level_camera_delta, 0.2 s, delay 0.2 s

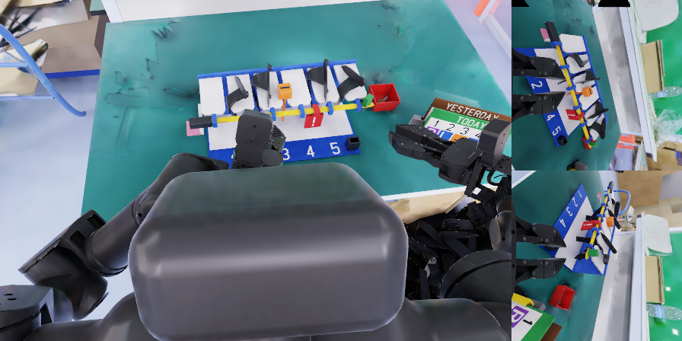R 327 649 467, -61 35 71, 76 0 65, 22. L 19 562 411, 13 48 86, 97 10 -21, 24. Camera 775, 0 87 50, 100 0 0

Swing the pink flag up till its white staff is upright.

R500500500500500500502 L450512487489490492501
